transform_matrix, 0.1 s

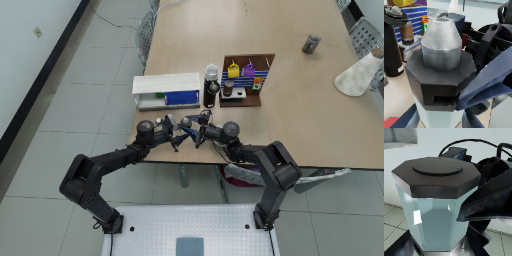R 349 -2 210, 35 93 11, -94 35 1, 49. L 347 0 153, 38 -90 -20, -92 -39 4, 44. Camera -88 -31 921, 50 0 -87, -3 -100 -2
right matrix: 0.027 -0.937 0.348 0.349 0.109 0.349 0.931 -0.002 -0.994 0.013 0.112 0.210; gripper: 0.049
left matrix: 0.115 -0.918 0.379 0.347 -0.165 -0.394 -0.904 0.000 0.980 0.041 -0.197 0.153; gripper: 0.044

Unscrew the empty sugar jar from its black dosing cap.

right matrix: 0.027 -0.937 0.349 0.350 0.109 0.350 0.931 -0.002 -0.994 0.013 0.112 0.210; gripper: 0.032
left matrix: 0.113 -0.918 0.379 0.347 -0.164 -0.394 -0.904 0.000 0.980 0.040 -0.195 0.153; gripper: 0.032
